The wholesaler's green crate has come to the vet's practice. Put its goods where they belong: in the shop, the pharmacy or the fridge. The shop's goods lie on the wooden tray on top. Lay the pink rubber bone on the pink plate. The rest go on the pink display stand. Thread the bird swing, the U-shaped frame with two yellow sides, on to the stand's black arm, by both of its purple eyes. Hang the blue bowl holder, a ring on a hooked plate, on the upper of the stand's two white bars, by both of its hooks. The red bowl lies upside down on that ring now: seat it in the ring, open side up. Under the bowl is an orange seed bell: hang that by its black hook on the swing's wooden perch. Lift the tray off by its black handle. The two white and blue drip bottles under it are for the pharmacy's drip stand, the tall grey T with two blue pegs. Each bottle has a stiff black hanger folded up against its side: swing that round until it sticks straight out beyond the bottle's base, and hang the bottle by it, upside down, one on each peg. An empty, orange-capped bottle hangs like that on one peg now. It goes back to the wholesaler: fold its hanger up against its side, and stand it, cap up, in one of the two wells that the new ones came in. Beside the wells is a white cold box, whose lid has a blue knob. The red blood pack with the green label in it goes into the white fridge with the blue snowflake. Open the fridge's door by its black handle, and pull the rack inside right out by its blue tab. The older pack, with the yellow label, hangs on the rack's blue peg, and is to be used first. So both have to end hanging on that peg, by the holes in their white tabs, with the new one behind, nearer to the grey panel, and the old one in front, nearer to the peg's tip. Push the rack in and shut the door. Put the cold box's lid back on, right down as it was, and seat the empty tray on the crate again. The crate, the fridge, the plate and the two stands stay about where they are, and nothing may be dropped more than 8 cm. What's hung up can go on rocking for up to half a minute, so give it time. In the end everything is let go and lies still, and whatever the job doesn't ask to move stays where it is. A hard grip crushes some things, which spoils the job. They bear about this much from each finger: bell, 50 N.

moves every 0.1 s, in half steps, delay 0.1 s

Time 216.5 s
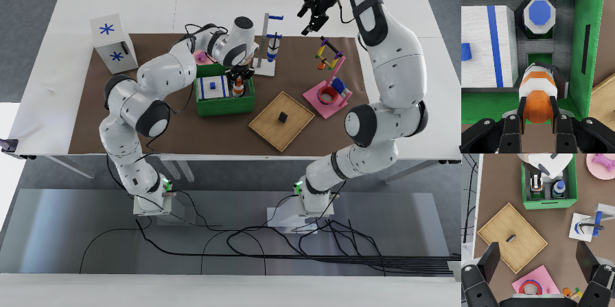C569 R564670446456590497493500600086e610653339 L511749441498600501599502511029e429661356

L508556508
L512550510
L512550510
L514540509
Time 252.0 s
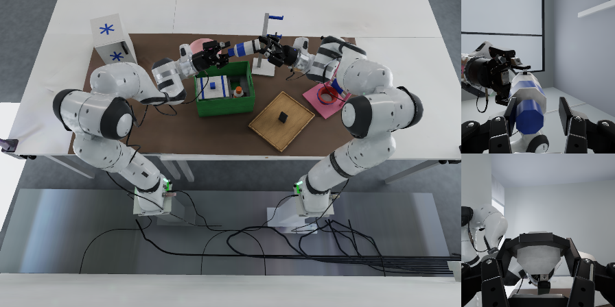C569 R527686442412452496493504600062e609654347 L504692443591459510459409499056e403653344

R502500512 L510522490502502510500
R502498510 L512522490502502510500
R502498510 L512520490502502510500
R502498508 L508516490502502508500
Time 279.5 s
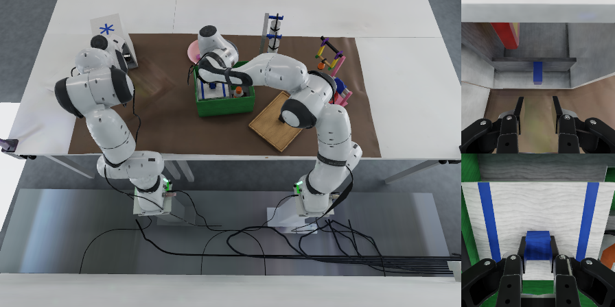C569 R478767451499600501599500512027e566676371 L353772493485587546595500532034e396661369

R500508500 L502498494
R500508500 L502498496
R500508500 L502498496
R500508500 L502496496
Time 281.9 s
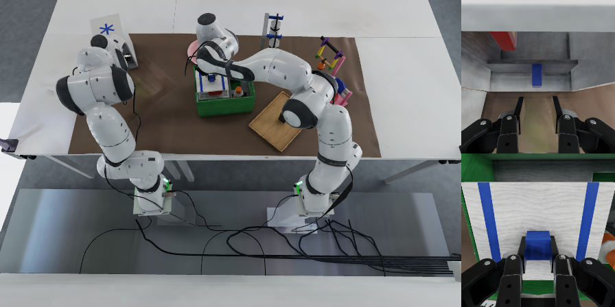C569 R478752452499600502599501511027e567674370 L352775495486588545595499531034e395663373

R541404477 L484538547
R561426470 L485528539
R579444463 L487518534
R596460455 L489512530
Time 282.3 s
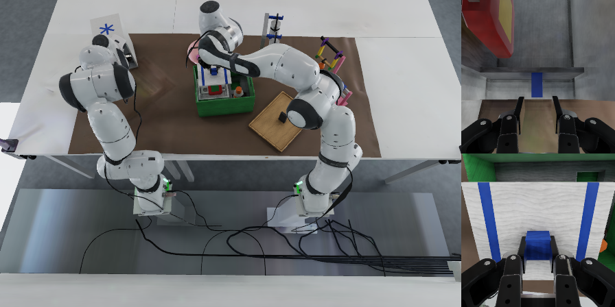C569 R482740452499600502599501510027e571671368 L352779498486589544595499531034e395665377

R612468446 L489510528
R618470444 L491512526
R618472442 L491512524
R618476444 L491512522504498502466
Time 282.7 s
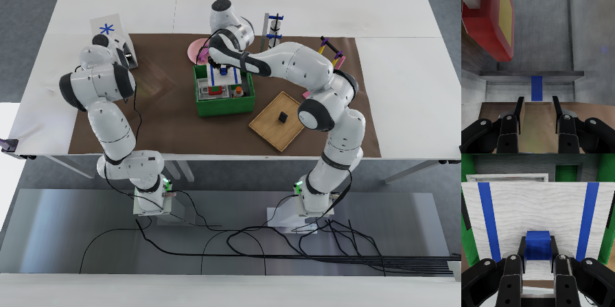C569 R495737449500600502599499510027e578664363 L351779499486588545595499531034e395666378

R618480446 L493512518502498500466
R618482450 L500510500502500500468
R618484454 L505506484500500500484
R500500500500500500490 L500500500
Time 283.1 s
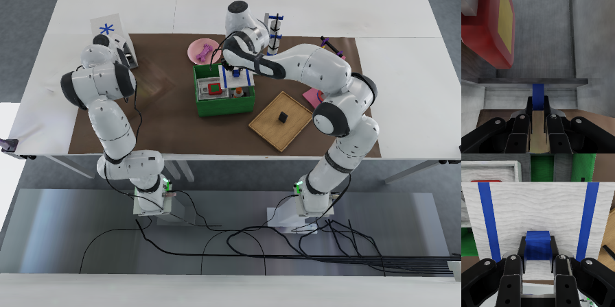C569 R509736446501600502599498511027e587659355 L350781501486588545595499532013e394667380

R500500500
R482502503 L500498498
R494500500 L502498496500500500514
R500490498 L502496496
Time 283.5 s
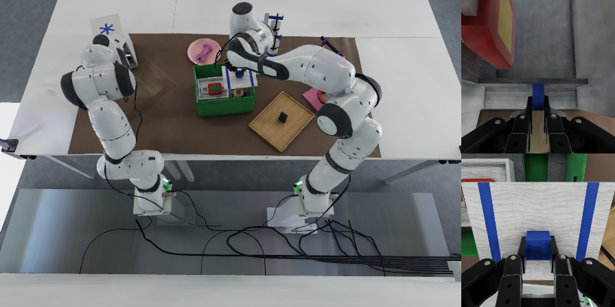C569 R511738446501600502599498511027e588658354 L350781501486588545595499532013e394667380

R502482496 L502496494
R502480494 L502496494500500500491
R502480494 L502496494500500500486
R504484492 L502496494500500500487
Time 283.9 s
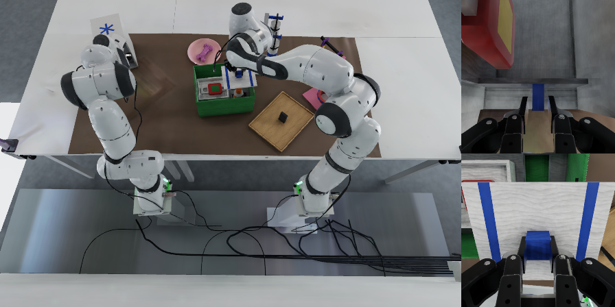C569 R511738447501600502599499511027e588658355 L350781501486588545595499532020e394667380

R506488490 L502496494
R508492490 L502496494
R506494490 L502496494
R504496492 L502496494
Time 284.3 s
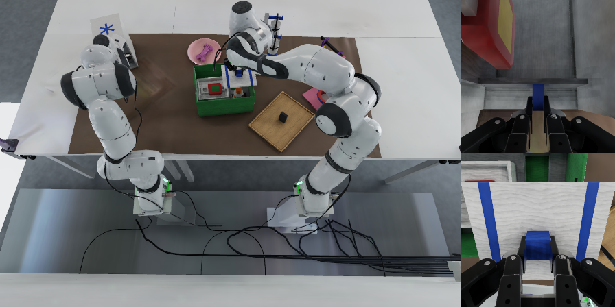C569 R511736446501600502599499511027e588658354 L350781501486588545595499532013e394667380

R504500496 L502496494
R504502498 L502496494
R504504500 L502496494
R502504498 L502496494
R502504498 L502496494
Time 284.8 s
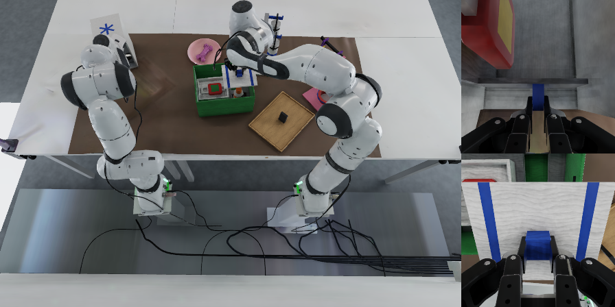C569 R511735446501600502599498511027e589658354 L350781501486588545595499532013e394667380

R500504498 L502496494
L502496494
L502496494
L502496494
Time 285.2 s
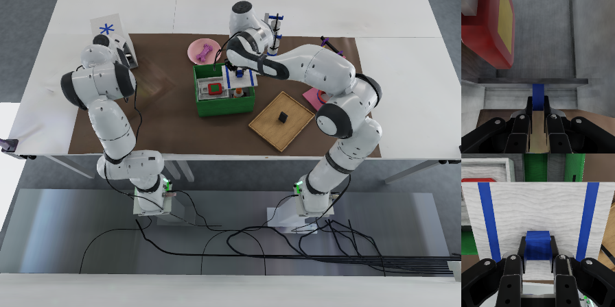C569 R511736445502600501599498511027e588658354 L350781501486588545595499532013e394667380

L502496494
L502496496
L500496498
L500496500
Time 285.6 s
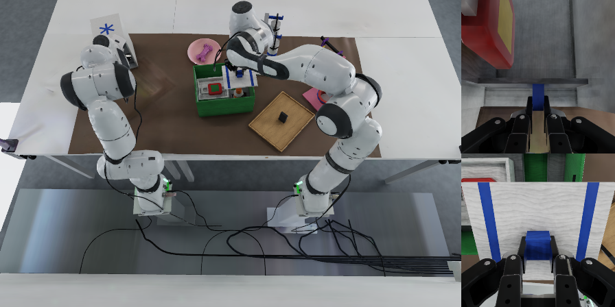C569 R511736445502600501599498511027e589658354 L351781500486588545595499532013e394667379

L500496502
L498496504
L498496504
L498496504
L498496504
L498496504
L498496504
L498496504
R526498495 L504496490
R552496490 L507498478
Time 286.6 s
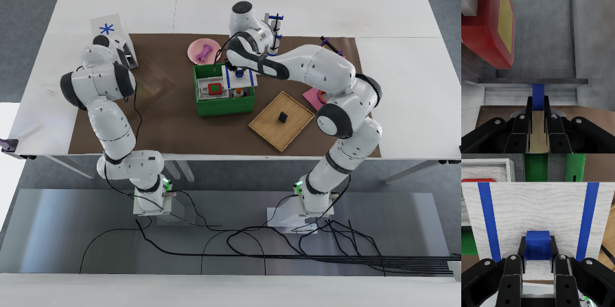C569 R512736445502600502599498511027e590657353 L351781500486588545595499532013e394666378

R576494487 L514498455
R588492485 L522498435
R593492483 L527498419
R593494481 L531498409
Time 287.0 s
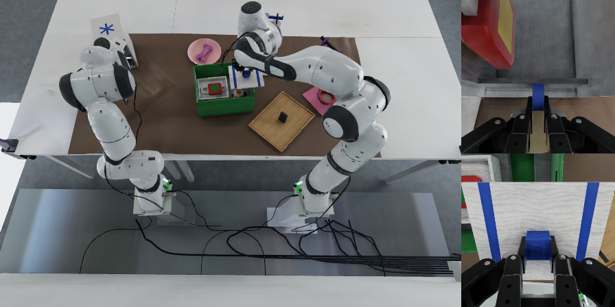C569 R523735444502600502600498510027e594655349 L352781494486588546595499532013e395664375

R591496481 L531498407
R587496481500496504490 L531498407
R587496483 L531498409
R587496483 L531498409
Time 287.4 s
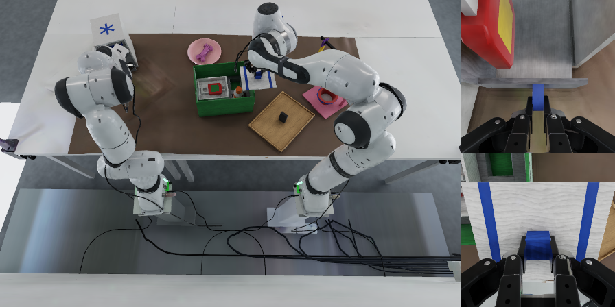C569 R534735442501600501600498510027e601653342 L356781484486588546595499531013e396660368

R587494483 L531498411
R585494483 L531498411
R582492485 L529498417
R574492487 L525498427
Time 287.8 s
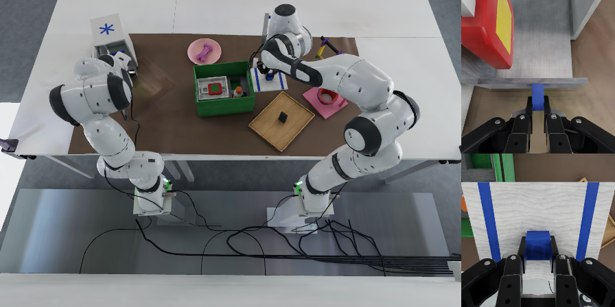C569 R547734440500600501600500510027e607652336 L360781472485588545595500531013e397657359

R562494492 L522498439
R542494497 L515498459
R536496499 L511498472
R532496501 L507498480
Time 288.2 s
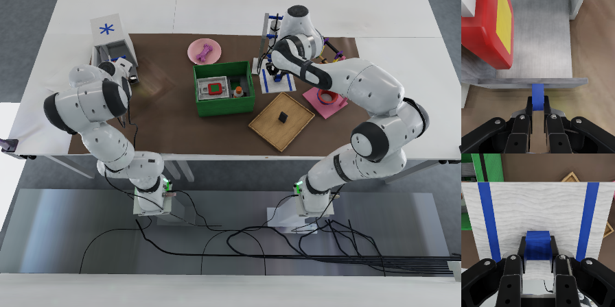C569 R555734438499600501600501510027e611652331 L362781464486588545595500531013e396655352

R534496503 L505498484
R534494505 L505498484
R534492505 L505498484
R532492505 L507498482
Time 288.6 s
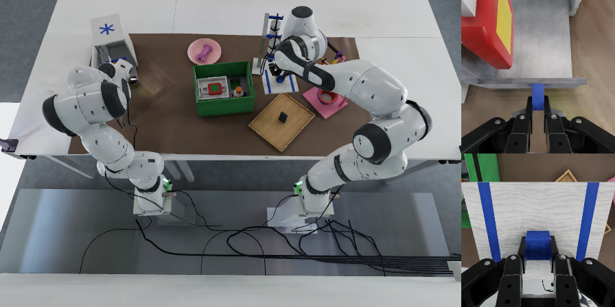C569 R559734437498600500600502510027e612652329 L363780463486588546595500531013e396655351

R532492503 L507498480
R530492503 L509498478
R524492505 L509498478
R520494505 L509500480
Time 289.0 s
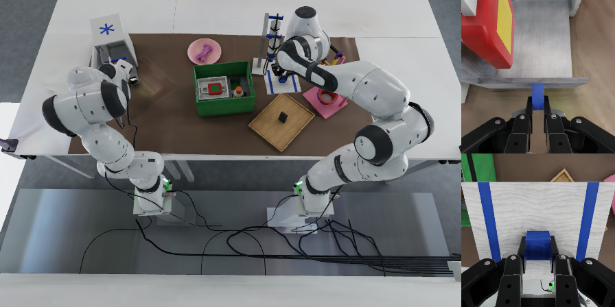C569 R561734436498600500600502510027e613652328 L363780463485588546595500531013e396654351

R516494507 L507500482
R514494507 L507502484
R514494507 L504504490
R514494507 L502506494
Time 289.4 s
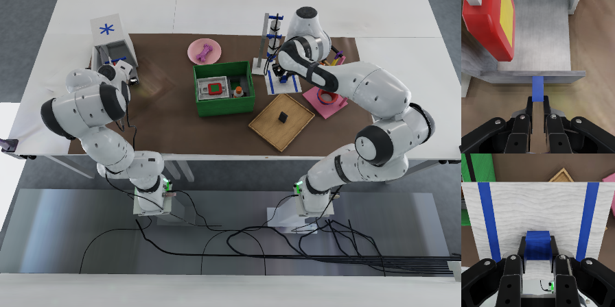C569 R561734436498600501599502510027e613652328 L364780461486587546595499531013e396654348

R512494508 L500506500
R506494504 L498506502
R502496502 L498504502
R498496500 L498504502
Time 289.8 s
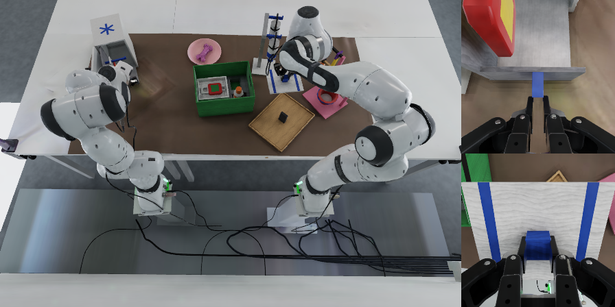C569 R563733437499600501599500511027e613652327 L364780460486588546595499532013e396654348

L498504502
L498504504
L498504504
L498502504
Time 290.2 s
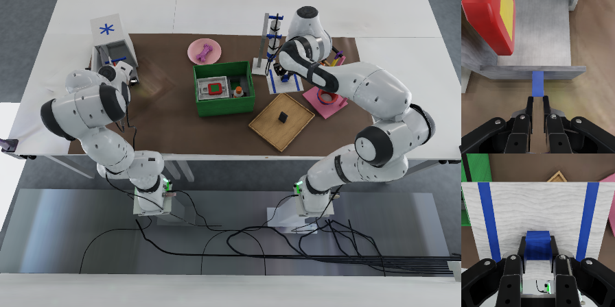C569 R563733437500600502599500512027e613652327 L364780460486588546595499532013e396654348

L498502504
L498502506
L498502506
L498502506
L498502506
L498502506
L498502504
L498502502
L500502502
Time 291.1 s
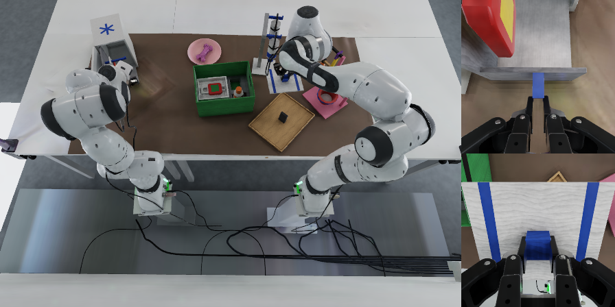C569 R563733437500600502599500511027e613652327 L364780460486588546595499532013e396654348

hold
hold
hold
hold
L502500500500500500526
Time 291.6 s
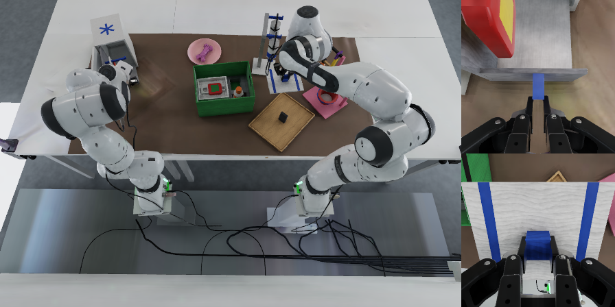C569 R563733437500600502599500511027e613652327 L364780460486588545595499532013e396654349

L502500500500500500526
L500500500500500500524
L498500498500500500511
L498498498
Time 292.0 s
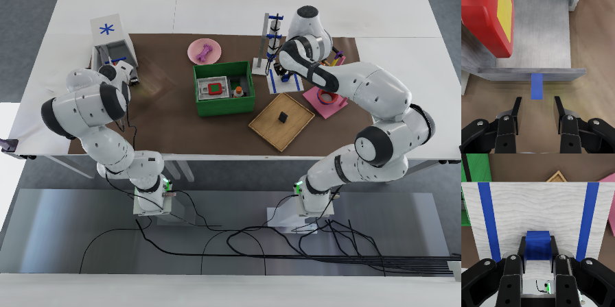C569 R563733437500600502599500511027e613652327 L364780460486588545595499532039e396654348

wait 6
L502478492488500496500
L506458488474500493500
L511434486466500489500
L519414485463500485500
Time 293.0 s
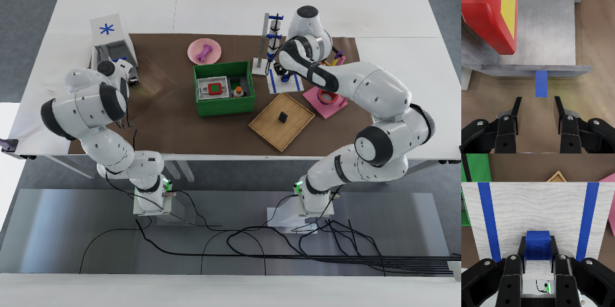C569 R563733437500600502599500511027e613652327 L363780459486592537594501533039e396654347

L533408485466494489540
L541414485468486493540
L548434494478474505540
L550452500489464516533
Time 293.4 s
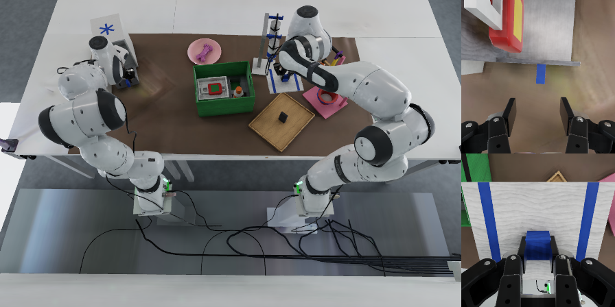C569 R563733437500600502599500511027e613652327 L365767457489598518593504538060e398653341

L546468504497458524520
L544474504501456528507
L538476505503456530500
L532476509503456530500
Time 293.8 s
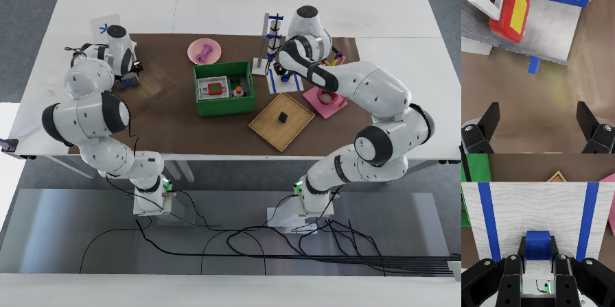C569 R563733437500600502599500511027e613652327 L373761457474596510581516557087e400653341

L529478515505456532500
L527484523507456532500
L529494531509458532500
L531502537511460532500
